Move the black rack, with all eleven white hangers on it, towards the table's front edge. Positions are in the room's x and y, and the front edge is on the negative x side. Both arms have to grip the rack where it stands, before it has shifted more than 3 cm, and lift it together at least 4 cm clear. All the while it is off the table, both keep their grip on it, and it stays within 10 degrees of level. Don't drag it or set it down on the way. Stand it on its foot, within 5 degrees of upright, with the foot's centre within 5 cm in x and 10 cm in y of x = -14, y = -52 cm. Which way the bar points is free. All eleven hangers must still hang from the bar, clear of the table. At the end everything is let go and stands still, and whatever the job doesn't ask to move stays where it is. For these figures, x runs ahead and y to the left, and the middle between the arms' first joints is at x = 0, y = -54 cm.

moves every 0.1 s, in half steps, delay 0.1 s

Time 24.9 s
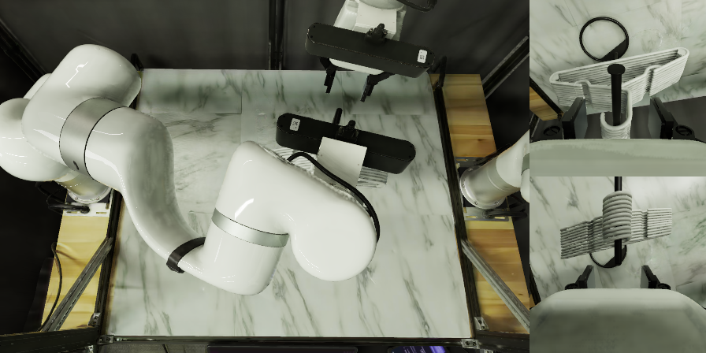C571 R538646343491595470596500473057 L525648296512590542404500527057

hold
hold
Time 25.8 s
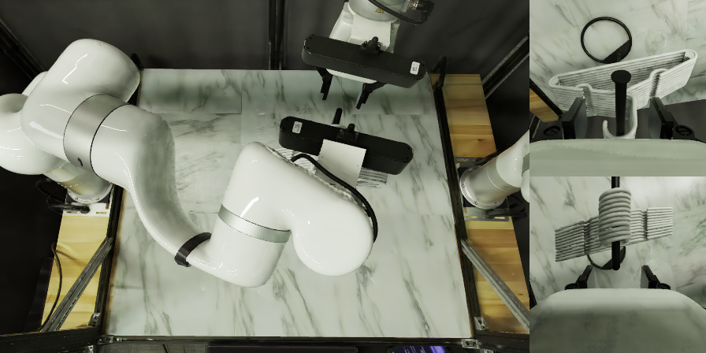C571 R537652342491595470596501473057 L526654298513590542404501527057

R499548483 L500544524
R501534487501498497475 L499532518500498500475
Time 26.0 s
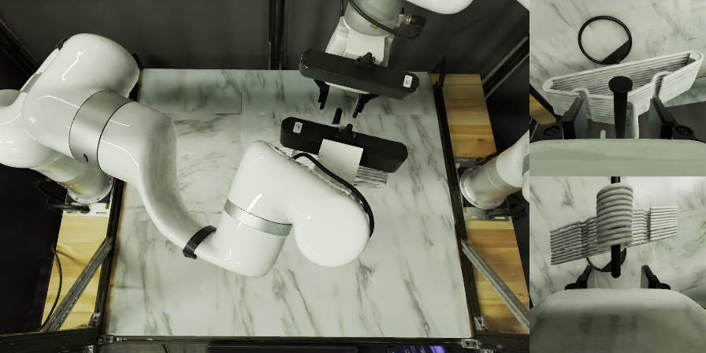C571 R537658340491595470596501473057 L527659300512590542404500527057

R502522490501498497475 L499522513500498500475
R500510496500500500460 L499508507500500500460
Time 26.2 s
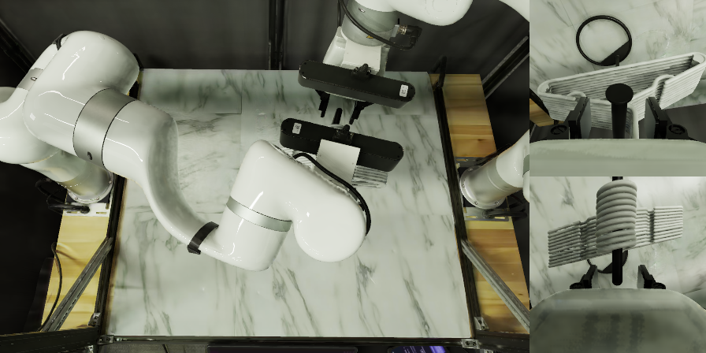C571 R537661339492595470596500473042 L527662302512590542404501527043

R501504497500500500465 L499502503500500500464
R500500500500500500476 L501498502500500500475
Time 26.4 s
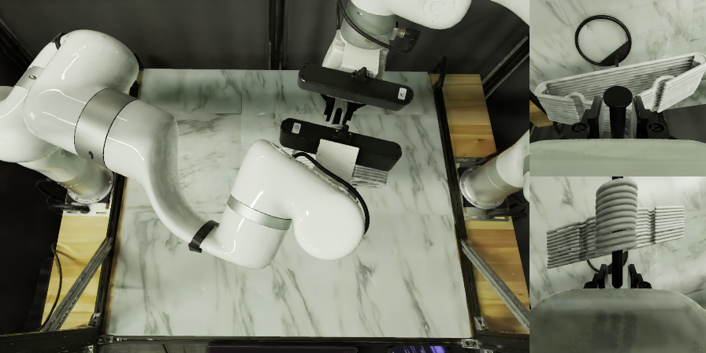C571 R537662338492595470596500473018 L527663302512590542404500527019

R500500500500500500490 L501500502500500500489
R500500500500500500490 L500500500500500500489
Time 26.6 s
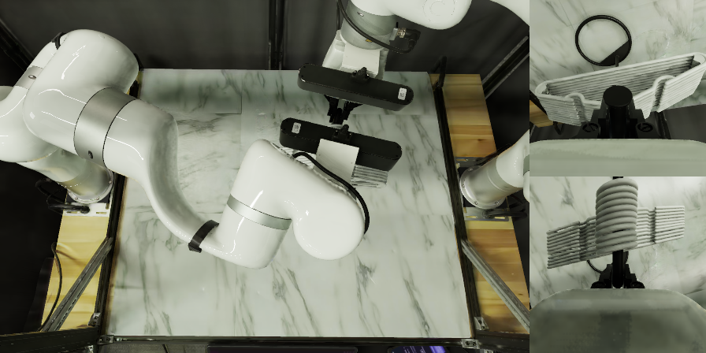C571 R537662338492595470596500473012 L527663302512590542404500527012

R500500500500500500489 L500500500500500500489
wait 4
R500494500 L501492502
R500486500 L501486502
R500468500 L500468500
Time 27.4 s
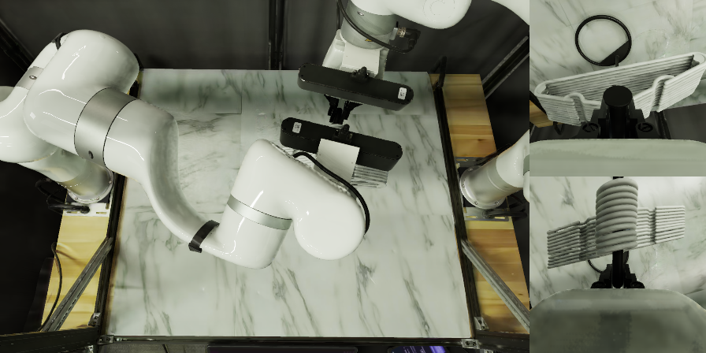C571 R537661339492595470596499473012 L527662302512590542404500527012

R499456498 L500456500
R489448490 L491448491
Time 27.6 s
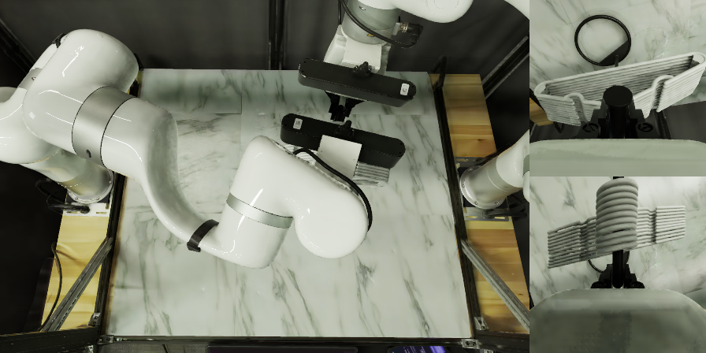C571 R537658338492595470596499473012 L526659302512590542404500527012

R478444481 L483444481
R459454462 L462454460
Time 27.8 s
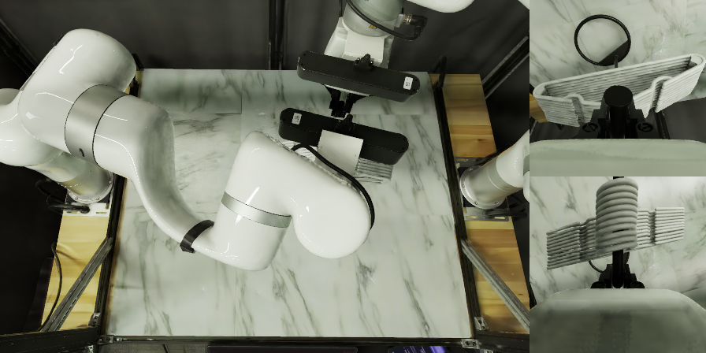C571 R536653337493595470596499473012 L525654301511590542404500527012

R443466447 L449466444
R433480434 L436478435
